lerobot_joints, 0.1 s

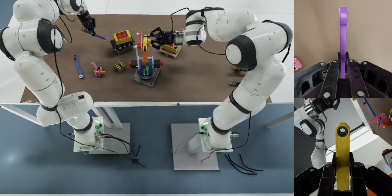R joints 25 8 -2 -131 107 105 -20, 452 34 221, -2 100 -1, -53 -2 -85, 23. L joints 18 13 -23 -106 -4 115 -66, 590 397 128, -8 -16 -98, 92 -39 -1, 10. Camera -294 6 982, 42 2 -91, 1 -100 -2
{"right_j1.pos": 24.5, "right_j2.pos": 7.6, "right_j3.pos": -1.7, "right_j4.pos": -130.9, "right_j5.pos": 107.4, "right_j6.pos": 105.3, "right_j7.pos": -20.0, "right_grip.pos": 26, "left_j1.pos": 18.5, "left_j2.pos": 13.5, "left_j3.pos": -23.0, "left_j4.pos": -106.2, "left_j5.pos": -4.1, "left_j6.pos": 114.5, "left_j7.pos": -65.7, "left_grip.pos": 11}

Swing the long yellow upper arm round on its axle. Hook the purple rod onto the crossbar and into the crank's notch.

{"right_j1.pos": 24.2, "right_j2.pos": 8.2, "right_j3.pos": -2.2, "right_j4.pos": -128.8, "right_j5.pos": 107.0, "right_j6.pos": 104.6, "right_j7.pos": -24.2, "right_grip.pos": 0, "left_j1.pos": 18.7, "left_j2.pos": 7.0, "left_j3.pos": -24.6, "left_j4.pos": -109.5, "left_j5.pos": -7.2, "left_j6.pos": 111.5, "left_j7.pos": -61.4, "left_grip.pos": 0}
